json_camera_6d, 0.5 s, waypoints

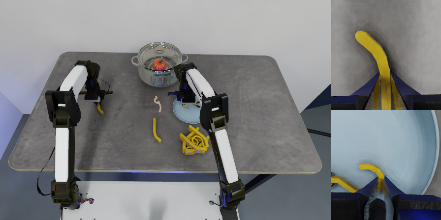R 95 -37 1044, -1 57 82, -100 -3 1, 6. L -347 -34 1040, -2 65 76, -100 0 -2, 12. Camera 852, 2 -57 -82
{"right": {"position": [0.095, -0.037, 1.044], "rotation": [-0.027, 0.819, -0.573, -1.000, -0.027, 0.009], "gripper": 0.006}, "left": {"position": [-0.347, -0.034, 1.040], "rotation": [0.011, 0.758, -0.652, -1.000, -0.001, -0.019], "gripper": 0.012}}

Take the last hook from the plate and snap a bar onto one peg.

{"right": {"position": [0.082, -0.051, 0.990], "rotation": [-0.284, 0.802, -0.525, -0.954, -0.291, 0.072], "gripper": 0.000}, "left": {"position": [-0.320, -0.042, 0.972], "rotation": [0.460, 0.729, -0.507, -0.882, 0.442, -0.164], "gripper": 0.000}}
